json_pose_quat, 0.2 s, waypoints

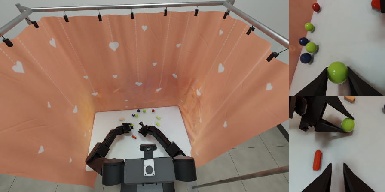R 397 63 62, 27 70 -66, 83 -51 -21, 19. L 469 148 35, 54 -63 -56, -81 -19 -56, 33. Camera -117 26 1252, 63 -2 -78, -3 -100 -1
{"right": {"position": [0.397, 0.063, 0.062], "rotation": [0.280, -0.814, -0.408, -0.303], "gripper": 0.019}, "left": {"position": [0.469, 0.148, 0.035], "rotation": [0.027, 0.615, -0.635, 0.467], "gripper": 0.033}}

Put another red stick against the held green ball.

{"right": {"position": [0.363, 0.085, 0.069], "rotation": [0.253, -0.802, -0.421, -0.340], "gripper": 0.038}, "left": {"position": [0.469, 0.149, 0.035], "gripper": 0.026}}
